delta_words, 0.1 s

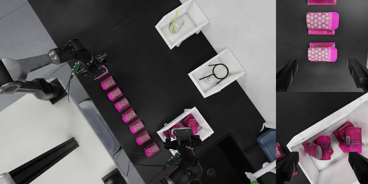R 191 803 -146, 3 95 31, 99 -7 11, 83. L -209 854 180, 10 98 -14, -84 1 -54, 83. Camera 935, 0 100 7, 100 0 0

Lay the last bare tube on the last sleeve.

done
